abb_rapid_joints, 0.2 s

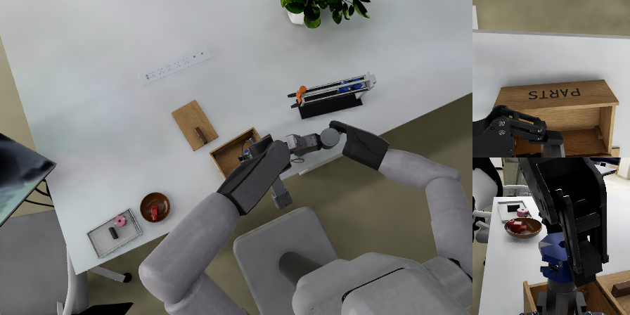R joints 39 37 -67 -74 46 -14 39, 460 35 140, 21 96 -18, 98 -21 4, 25. L joints -117 16 127 -94 0 -12 -56, 462 43 197, 30 2 -95, -7 100 0, 37. Camera 283 172 1120, 20 -9 -98, -41 -91 0
T_ROB_R: MoveAbsJ [39.3,36.9,-66.5,-74.5,45.9,-14.2,39.1], vmax, fine, tool0;
T_ROB_R: g_MoveTo 24.9;
T_ROB_L: MoveAbsJ [-116.8,15.8,127.3,-93.9,-0.4,-12.2,-56.3], vmax, fine, tool0;
T_ROB_L: g_MoveTo 36.7;

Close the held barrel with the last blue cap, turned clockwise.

T_ROB_R: g_MoveTo 12.2;
T_ROB_L: MoveAbsJ [-115.3,16.1,126.6,-93.9,0.5,-11.5,-56.6], vmax, fine, tool0;
T_ROB_L: g_MoveTo 24.0;
